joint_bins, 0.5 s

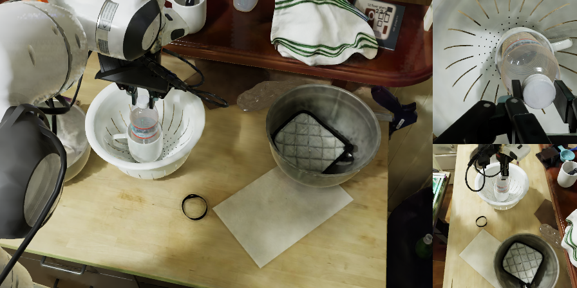R joints 5 -3 2 -128 4 121 -6, 493 71 208, -9 6 -99, -17 98 8, 34. Camera -53 -310 1025, 51 20 -84, 37 -93 0

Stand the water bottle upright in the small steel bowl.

128 128 128 127 128 129 129 1
